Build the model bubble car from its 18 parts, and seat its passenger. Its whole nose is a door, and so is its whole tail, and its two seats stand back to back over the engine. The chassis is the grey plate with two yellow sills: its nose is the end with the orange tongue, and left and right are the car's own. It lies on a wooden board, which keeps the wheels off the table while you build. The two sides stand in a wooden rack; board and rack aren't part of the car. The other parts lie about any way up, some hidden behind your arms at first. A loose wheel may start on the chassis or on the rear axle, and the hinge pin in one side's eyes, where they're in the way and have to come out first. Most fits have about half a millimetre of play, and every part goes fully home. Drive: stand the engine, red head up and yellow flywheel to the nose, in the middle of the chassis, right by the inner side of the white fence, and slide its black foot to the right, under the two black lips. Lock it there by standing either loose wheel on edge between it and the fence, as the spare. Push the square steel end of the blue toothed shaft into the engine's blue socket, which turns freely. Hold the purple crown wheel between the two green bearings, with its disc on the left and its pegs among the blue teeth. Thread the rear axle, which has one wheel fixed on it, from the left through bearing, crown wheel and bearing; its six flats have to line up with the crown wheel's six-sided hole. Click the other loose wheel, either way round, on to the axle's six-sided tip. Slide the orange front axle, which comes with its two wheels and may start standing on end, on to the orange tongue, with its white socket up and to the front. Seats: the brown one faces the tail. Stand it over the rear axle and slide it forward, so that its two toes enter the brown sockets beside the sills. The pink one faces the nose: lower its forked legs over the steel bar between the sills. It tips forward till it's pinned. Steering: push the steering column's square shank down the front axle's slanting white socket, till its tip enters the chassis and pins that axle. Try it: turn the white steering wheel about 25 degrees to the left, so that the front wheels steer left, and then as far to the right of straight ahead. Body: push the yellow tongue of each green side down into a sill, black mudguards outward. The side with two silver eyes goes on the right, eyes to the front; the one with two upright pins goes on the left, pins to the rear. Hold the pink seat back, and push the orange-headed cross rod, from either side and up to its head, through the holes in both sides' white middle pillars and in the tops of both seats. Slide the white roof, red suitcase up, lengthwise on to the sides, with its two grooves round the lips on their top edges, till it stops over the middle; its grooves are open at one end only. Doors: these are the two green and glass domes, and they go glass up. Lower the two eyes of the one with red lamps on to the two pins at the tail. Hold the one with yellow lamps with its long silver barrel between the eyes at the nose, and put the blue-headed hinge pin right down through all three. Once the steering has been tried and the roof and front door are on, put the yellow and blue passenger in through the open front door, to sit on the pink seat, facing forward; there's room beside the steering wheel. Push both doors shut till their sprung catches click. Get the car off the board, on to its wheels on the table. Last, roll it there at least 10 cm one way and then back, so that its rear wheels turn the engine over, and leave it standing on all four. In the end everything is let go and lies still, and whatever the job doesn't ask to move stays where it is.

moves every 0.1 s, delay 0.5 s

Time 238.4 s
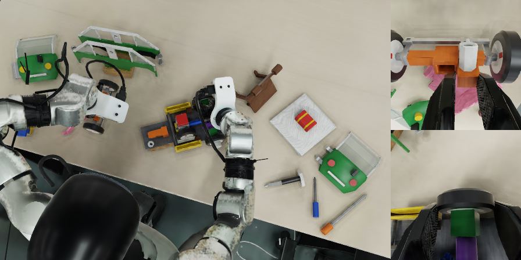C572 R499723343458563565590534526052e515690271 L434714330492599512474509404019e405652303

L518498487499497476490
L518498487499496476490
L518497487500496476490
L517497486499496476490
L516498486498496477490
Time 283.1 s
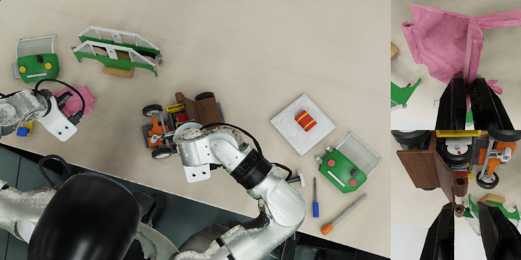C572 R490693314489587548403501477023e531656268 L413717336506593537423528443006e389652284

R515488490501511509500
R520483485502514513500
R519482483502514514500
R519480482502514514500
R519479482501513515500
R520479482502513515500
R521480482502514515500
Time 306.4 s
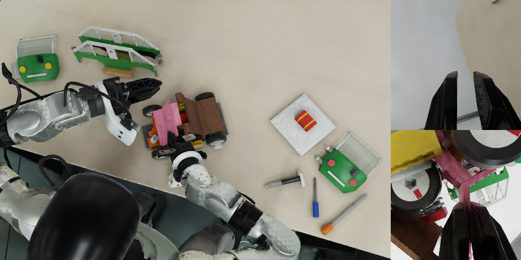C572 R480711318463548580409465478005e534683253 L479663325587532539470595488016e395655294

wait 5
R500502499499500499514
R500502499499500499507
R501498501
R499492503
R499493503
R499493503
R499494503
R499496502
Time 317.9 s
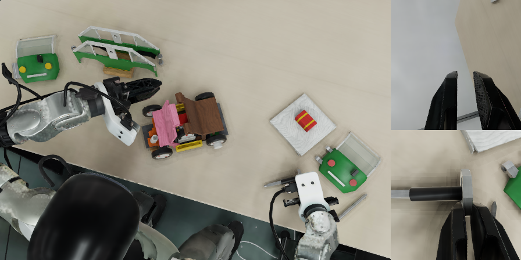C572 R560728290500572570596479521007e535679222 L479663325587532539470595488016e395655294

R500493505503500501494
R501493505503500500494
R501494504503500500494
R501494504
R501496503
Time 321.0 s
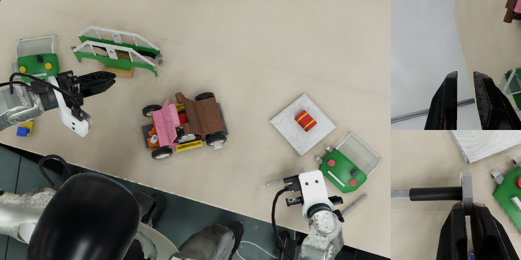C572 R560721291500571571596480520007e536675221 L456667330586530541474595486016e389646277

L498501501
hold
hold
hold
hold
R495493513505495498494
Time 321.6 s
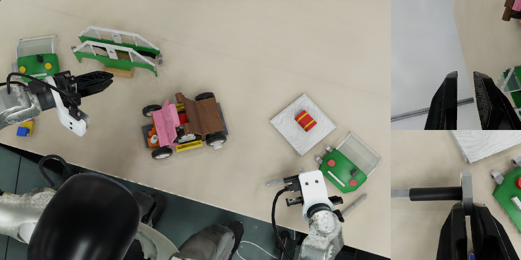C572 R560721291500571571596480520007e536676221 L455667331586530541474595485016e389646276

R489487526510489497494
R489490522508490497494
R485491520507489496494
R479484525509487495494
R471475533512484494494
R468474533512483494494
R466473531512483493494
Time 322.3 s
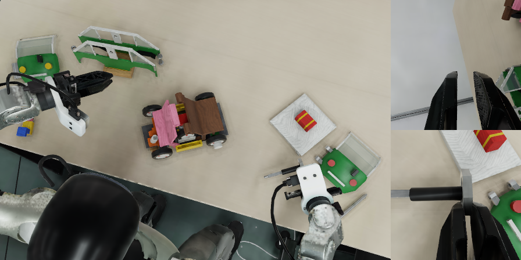C572 R558717297497564577594476524007e536677223 L455667331586530541474595485016e389646276

R464472529512483492494
R462471526512483492494
R461470525512483492494
R460470523512483491494
R460470521512483491494
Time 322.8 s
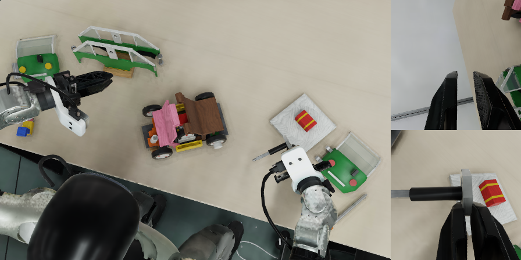C572 R548707310485551585585463537007e537678228 L455667331586530541474595485016e389646276

R459471518512483490494
R459472516511484490494
R458472514511484489494
R459472512512484489494
R459474509512485489494
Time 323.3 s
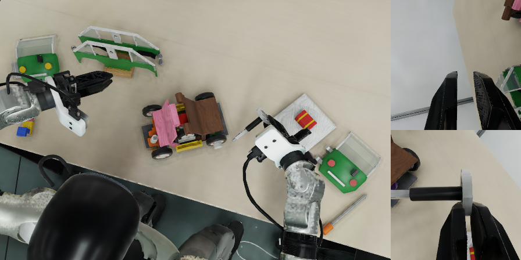C572 R532692322469537588569445548007e538679235 L455667331586530541474595485016e389646276

R460475508512485488494
R460476505512485488494
R461477504512485487494
R463480501512486487494
R464481499512486487494
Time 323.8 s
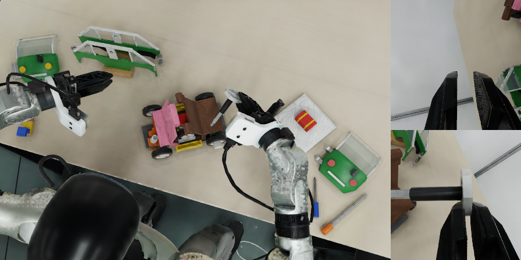C572 R515678328453526584547427549007e538678244 L455667331586530541474595485016e389646276

R473488497509489489494
R481492497507492492494
R487496498505494494494e496502508
R488495498504495495494
R489493499505495496494
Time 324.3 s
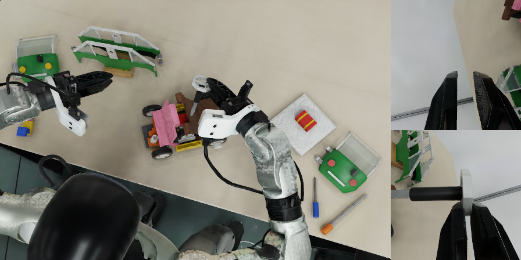C572 R499666330440520577523411541007e537676253 L455667331586530541474595485016e389646276

R491492499505496496494
R491494499504496496494
R494496500503498498494
R496498501
R496498501
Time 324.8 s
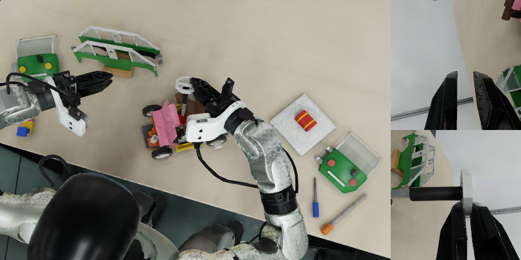C572 R493664329434520572509407535007e536676256 L455667331586530541474595485016e389646276

R496499501
R497499501
R498499501
hold
hold
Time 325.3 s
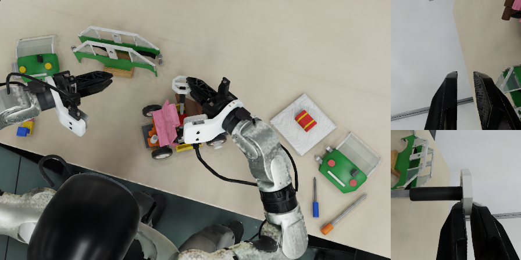C572 R491662328432519571505405531007e535676257 L455667331586530541474595485016e389646276

hold
hold
L503500499493500497500
L506500498485500495500
L509500497480500493500
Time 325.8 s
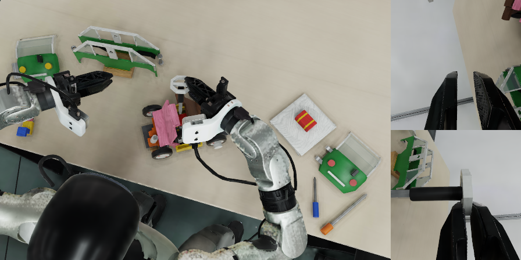C572 R490662328432519571505405530007e535676257 L455667331586530541474595485016e389646276

L510498497479501492500
L510498498479500492500
L511498498479500493500
L511499497479500493507
L512498497479501492507
L512498496479501492508
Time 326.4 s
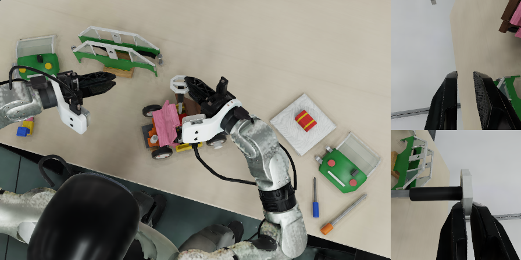C572 R490662329432519571505405530007e535676257 L457668330588532536480593468016e389647278

L512497496480501492505
L512497496480501493507
L513497496479501493505
L513497496479500492507
L512497496479500492505
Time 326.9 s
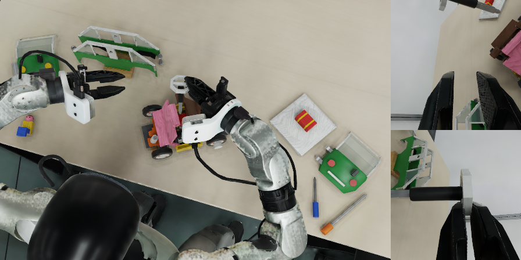C572 R490662329432519571505405530007e535676257 L461669329592532525489578439023e389650283

L512497495480501492506
L513497495480502492500
L513497495480502493505
L512497496479501493500
L512498495479501493500
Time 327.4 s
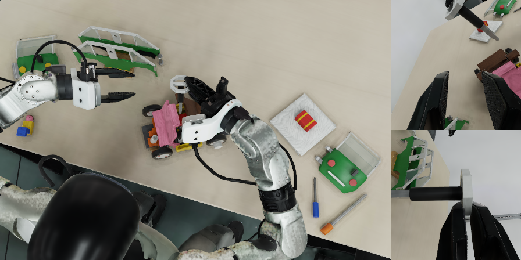C572 R490662329432519571505405530007e535676257 L466669327595528515498555417033e391653287

L512498495479501492500
L512497495480502492500
L511497496481501493500
L508498497487501495500
L508497497488501495500
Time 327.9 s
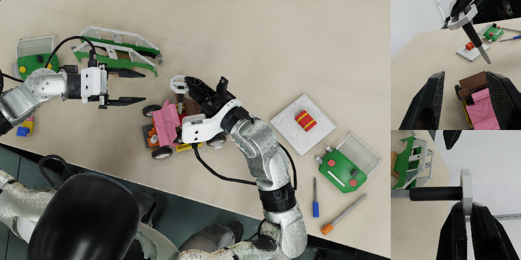C572 R490662329432519571505405530007e535676257 L472668326598520507502525403040e392656291

L508497497486501494500
L507498496487501495500
L507497496486501495500
L508497496483502494500
L507497496488502495500e503511504
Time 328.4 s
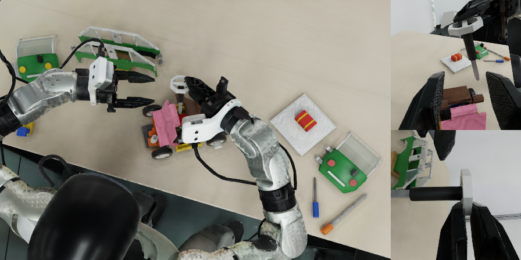C572 R490662329432519571505405530007e535676257 L476668325599511502502497400040e394659294

L504497498495501497500e502509502
L502493498
L502491497503502499500
L502495497503502500500
L502495497502502499500
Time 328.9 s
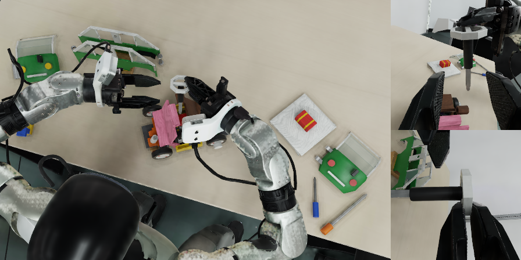C572 R490662329432519571505405530007e535676257 L478669324600504500501473404040e396661296

L501496497
L501497498
L501499499
hold
hold
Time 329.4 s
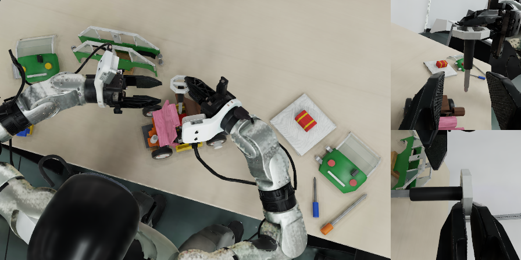C572 R490662329432519571505405530007e535676257 L479669324600503500501470405040e396663297

hold
hold
L509500499500500501487
L516500498500500501487
L513502499499500502493
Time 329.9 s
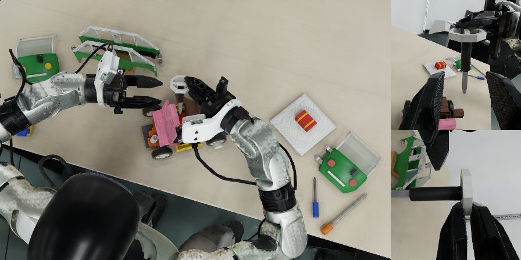C572 R490662329432519571505405530007e535676257 L479668323600502499499471404040e396664297

L510505500
L511505501
L508504501
L507504502
L507504502e506510504
L508503501e507511505
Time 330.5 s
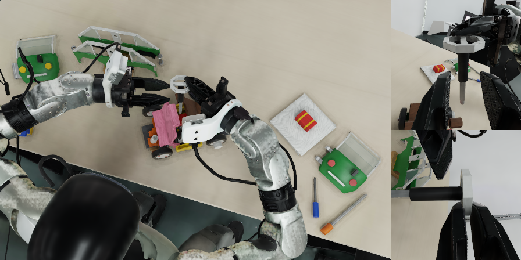C572 R490662329432519571505405530007e535676257 L483667323600501498498471404028e399665299

L507500502
L507499502
L508501501
L505501501
L502502501500500501472
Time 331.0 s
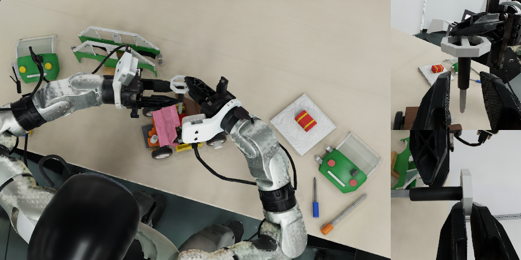C572 R490662329432519571505405530007e535676257 L488668322600502497498469405028e402667301

L501503501500500501472
L501503500500500501487
L501502500500500501490
L500502500500500501490
L500502499500500501490
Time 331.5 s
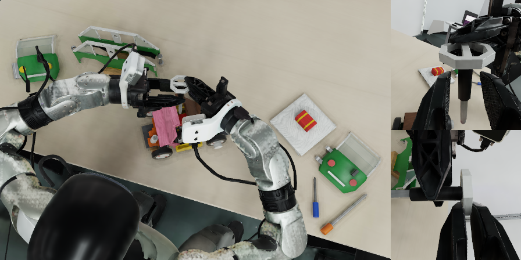C572 R490662329432519571505405530007e535676257 L491667323600502498499471404021e404669303

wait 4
R500500500500500500514
R500500500500500500511
R500500500500500500507
L500497501
L500497501
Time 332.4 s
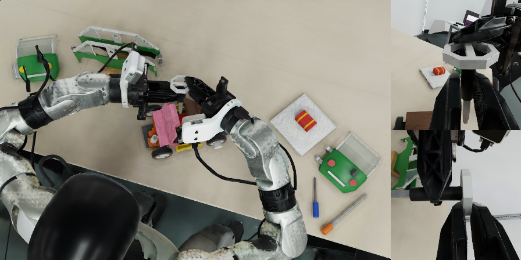C572 R490662329432519571505405530007e535676257 L491668323600502499500471404011e404669303

L500498501
L500498501
L500498501
L500498501
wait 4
R505498494
R510497489
R511495486
R506495490
R505496491
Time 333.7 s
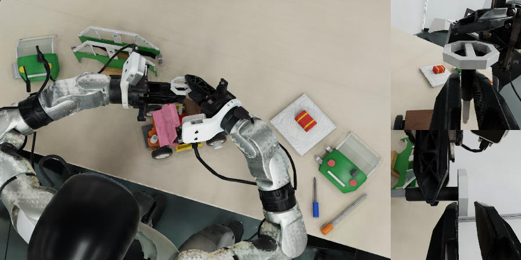C572 R490662329432519571505405530017e535676257 L491668323600503498499471404011e404669303

R505498492
R506498492
R505497492
R505497492
R505497492
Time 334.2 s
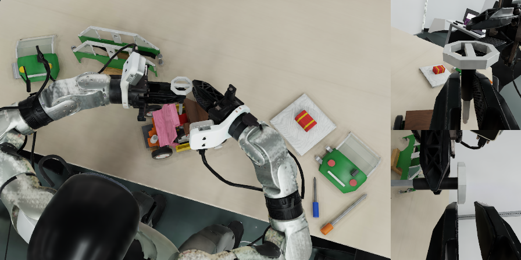C572 R494661325433520571504405530017e537675253 L491668323600503498499471404011e404669303

R504498494
R502499496
R501499498
hold
hold
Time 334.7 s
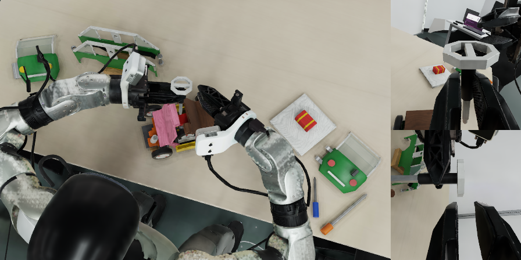C572 R497660322432519571504405530017e538674251 L491668323600503498499471404011e404669303

hold
hold
hold
hold
R509511492496500501512
R517521484492499502512
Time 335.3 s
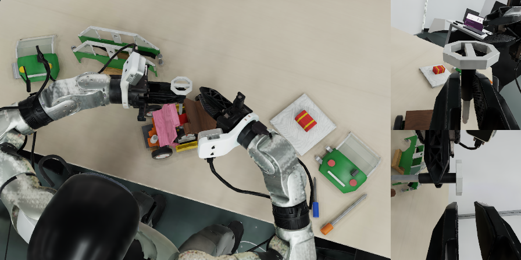C572 R497660321432519571505405530017e538674249 L491668323600503498499471404011e404669303

R513515487494499502506
R502517491495498503525
R496527493493498503525
R494536492490498504513
R488538493490497503517
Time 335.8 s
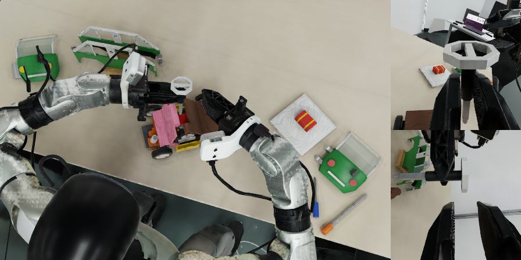C572 R499663320432521570505406534025e538675248 L491668323600503498499471404011e404669303

R486540495490498503516
R485541497491498503508
R486539498491498503500
R488534499491498502500
R489529499492498502500
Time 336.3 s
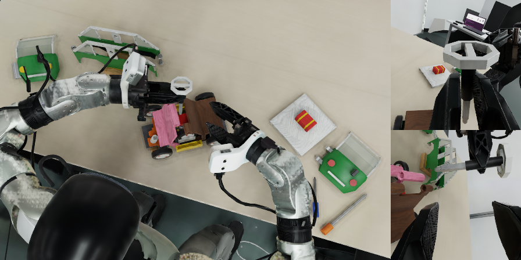C572 R501675315430526566510412546056e538678242 L491668323600503498499471404011e404669303

R491525499494498502500
R493518499496499501500
R494514499496499501500
R494513499495499501500
R495513500494499502500
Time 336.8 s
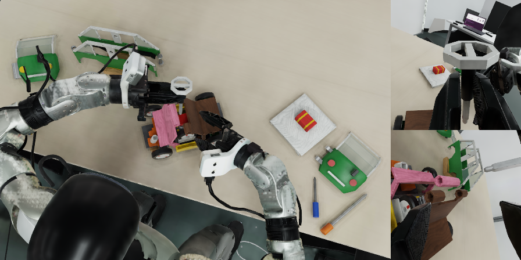C572 R496690314427531560513419557067e536684242 L491668323600503498499471404011e404669303

R496512500495499502500
R495510500496498502500
R494509499496498502500
R494508499496498502500
R495505499497498502500
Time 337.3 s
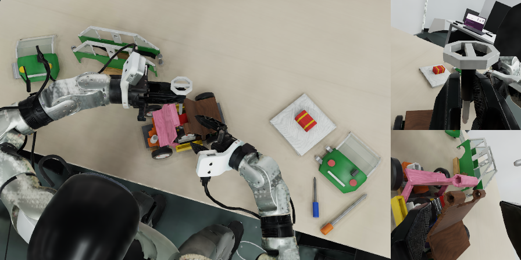C572 R494697314425533557515424564067e534687243 L491668323600503498499471404011e404669303

R496502499
R496500499
R495500499
R495500499
R495499499
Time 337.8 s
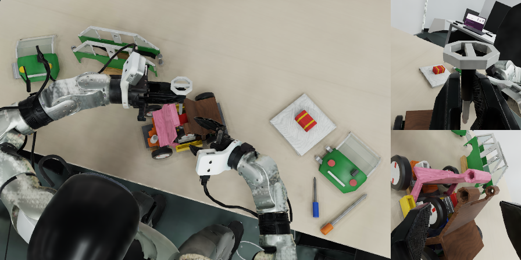C572 R493701314424535555516428568067e533688244 L491668323600503498499471404011e404669303

R497499499
R498499500
hold
hold
hold
